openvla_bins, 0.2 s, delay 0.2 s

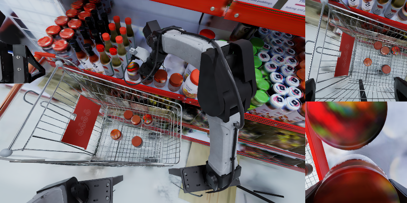R -28 -136 634, -33 27 90, 48 -78 41, 66. L -294 -67 288, -9 -5 99, 100 -3 9, 87. Camera 562, 5 -45 -89

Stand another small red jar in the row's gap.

128 128 130 129 128 128 105 128 128 128 128 128 128 225
